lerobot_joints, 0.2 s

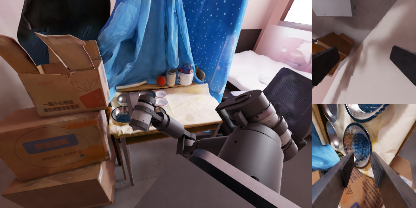R joints 132 -89 53 106 -8 -115 -33, 546 -373 98, 61 -22 -76, -66 39 -64, 29. L joints -60 19 153 112 30 137 103, 327 483 331, 26 -4 -96, -3 100 -5, 86. Torso joints 467. Base. Head -51 37. Camera 120 -57 591, 50 -61 -62, -76 -65 2
{"right_j1.pos": 131.7, "right_j2.pos": -88.5, "right_j3.pos": 52.8, "right_j4.pos": 106.4, "right_j5.pos": -7.8, "right_j6.pos": -115.4, "right_j7.pos": -32.7, "right_grip.pos": 33, "left_j1.pos": -60.2, "left_j2.pos": 18.8, "left_j3.pos": 153.5, "left_j4.pos": 112.2, "left_j5.pos": 30.0, "left_j6.pos": 137.2, "left_j7.pos": 102.6, "left_grip.pos": 100, "t1.pos": 466.8, "forward.pos": 0.0, "left.pos": 0.0, "turn_left.pos": 0.0, "pan.pos": -50.5, "tilt.pos": 37.1}

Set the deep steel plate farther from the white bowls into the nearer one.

{"right_j1.pos": 131.7, "right_j2.pos": -89.0, "right_j3.pos": 52.6, "right_j4.pos": 106.2, "right_j5.pos": -8.4, "right_j6.pos": -115.4, "right_j7.pos": -32.0, "right_grip.pos": 33, "left_j1.pos": -60.2, "left_j2.pos": 18.8, "left_j3.pos": 153.5, "left_j4.pos": 112.2, "left_j5.pos": 30.0, "left_j6.pos": 137.2, "left_j7.pos": 102.6, "left_grip.pos": 100, "t1.pos": 466.8, "forward.pos": -0.3, "left.pos": -0.2, "turn_left.pos": 0.0, "pan.pos": -50.4, "tilt.pos": 37.1}
